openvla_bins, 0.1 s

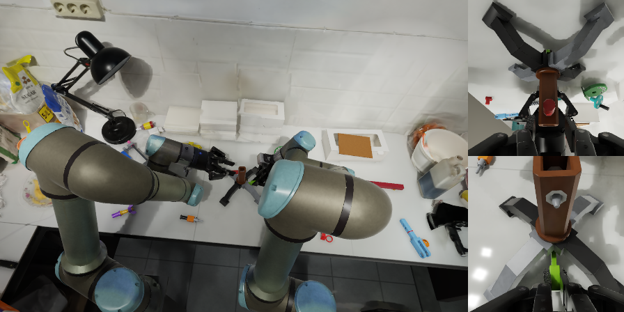R 92 109 1155, -50 52 70, -4 -82 57, 12. L -10 47 1057, 86 26 44, -3 -83 56, 38. Camera 1053, 2 -56 -83

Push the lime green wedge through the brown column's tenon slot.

128 128 128 128 128 128 0 128 128 128 128 128 128 110
